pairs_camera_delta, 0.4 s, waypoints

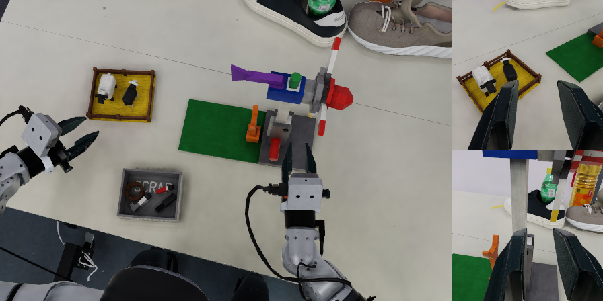R 121 -1 791, 3 -95 31, 100 1 -6, 22. L -251 -41 856, 67 -52 52, 70 68 -22, 33. Camera 947, 0 -29 -96

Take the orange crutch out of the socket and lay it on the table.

R: position x=-69 y=+1 z=+119 rotation rx=-3.6 ry=-0.7 rz=+7.8 grip=+1 | L: position x=+0 y=+0 z=+0 rotation rx=-0.1 ry=+0.0 rz=-0.1 grip=+1
